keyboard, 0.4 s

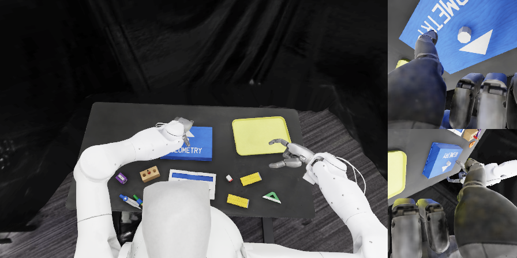R 338 940 314, -72 69 -4, -19 -25 -95, 96, tips -59 -45 200, -61 -157 197, -22 -77 99, -3 -78 93, 16 -85 82. L -36 1052 464, 0 100 0, 5 0 100, 96, tips -63 41 199, -67 153 196, -28 75 100, -8 77 94, 9 86 86. Camera 1154, 0 90 43, 100 0 0

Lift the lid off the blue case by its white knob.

L> a2 f14 s5 x57 thumb 12 28 0 index 15 -36 2
